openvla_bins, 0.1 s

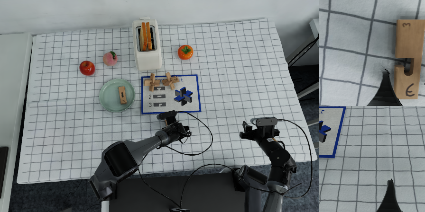R 379 74 833, -5 -45 89, 100 -7 2, 46. L 58 125 966, -3 16 99, 97 -24 7, 45. Camera 974, -1 -31 -95

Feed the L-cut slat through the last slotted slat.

117 125 131 115 118 125 117 128 128 128 128 128 128 117
